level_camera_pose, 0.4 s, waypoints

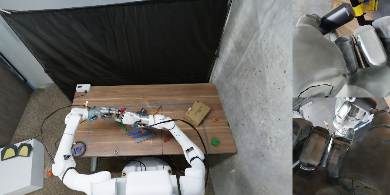R -201 1049 540, -60 58 56, 72 69 5, 37, tips -44 -142 232, -41 -188 234, -13 -144 130, 6 -146 130, 25 -150 123. L -218 1064 591, 95 5 -30, 14 81 57, 21, tips -34 147 234, -35 177 234, -12 143 138, 9 144 134, 28 149 125. Camera 1391, -1 83 56, 100 2 0
R450762385440558556572569505037t500500500i500500500m500500500r500500500l500500500 L445766398595505470514581557021t500500500i500500500m500500500r500500500l500500500

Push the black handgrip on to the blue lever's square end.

R450762385441558556572569506039t501499500i501502500 L446765398595502469517581557000
